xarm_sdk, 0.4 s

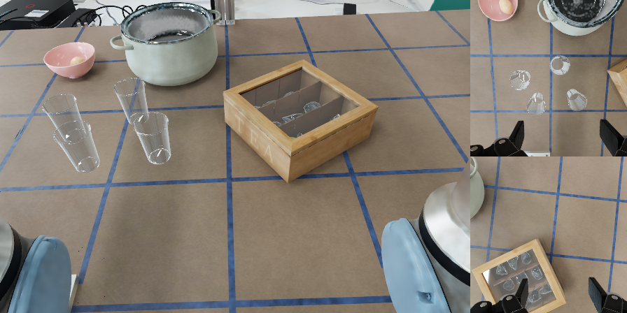R 569 -247 344, 13 0 -99, 12 -99 1, 74. L 464 240 386, -2 -3 -100, 1 -100 3, 88. Camera -146 -13 534, 70 0 -71, -3 -100 -3
right.set_servo_cartesian([569.2, -246.8, 344.0, 179.2, -7.2, 6.8])
right.set_gripper_position(713)
left.set_servo_cartesian([464.3, 239.7, 385.6, 178.4, 1.1, 0.7])
left.set_gripper_position(850)

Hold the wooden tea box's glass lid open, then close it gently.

right.set_servo_cartesian([504.6, -221.1, 285.0, 170.9, 1.5, 33.5])
right.set_gripper_position(404)
